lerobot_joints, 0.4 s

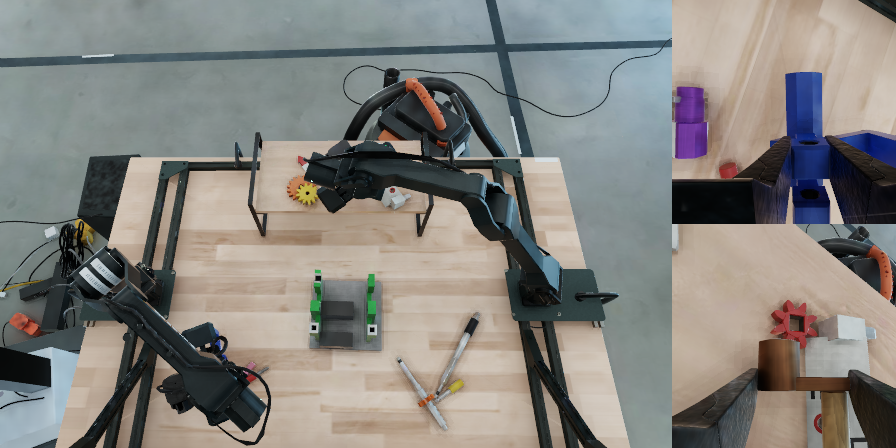R joints -16 130 131 -82 37 37, 226 -45 198, 60 -3 -80, 44 -83 35, 48. L joints -42 110 79 -82 4 116, -181 275 99, 20 34 -92, 89 33 31, 18. Camera -295 -10 1042, 43 2 -90, 0 -100 -2
{"right_j1.pos": -15.5, "right_j2.pos": 129.6, "right_j3.pos": 131.0, "right_j4.pos": -82.1, "right_j5.pos": 36.6, "right_j6.pos": 37.0, "right_grip.pos": 60, "left_j1.pos": -41.7, "left_j2.pos": 109.6, "left_j3.pos": 79.1, "left_j4.pos": -81.6, "left_j5.pos": 4.0, "left_j6.pos": 116.1, "left_grip.pos": 23}

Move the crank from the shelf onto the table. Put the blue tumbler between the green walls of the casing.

{"right_j1.pos": -15.3, "right_j2.pos": 129.9, "right_j3.pos": 133.0, "right_j4.pos": -83.9, "right_j5.pos": 36.6, "right_j6.pos": 37.4, "right_grip.pos": 45, "left_j1.pos": -41.7, "left_j2.pos": 109.5, "left_j3.pos": 79.1, "left_j4.pos": -81.6, "left_j5.pos": 4.0, "left_j6.pos": 116.1, "left_grip.pos": 7}
